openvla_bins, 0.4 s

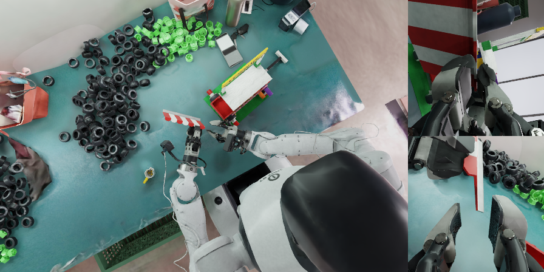R 24 -38 1105, -95 -31 -1, 31 -92 -24, 30. L -30 -31 1061, 20 -98 9, 35 -2 -94, 3. Camera 1265, 0 -4 -100

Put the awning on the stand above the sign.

111 124 128 129 127 127 65 128 128 128 128 128 128 0
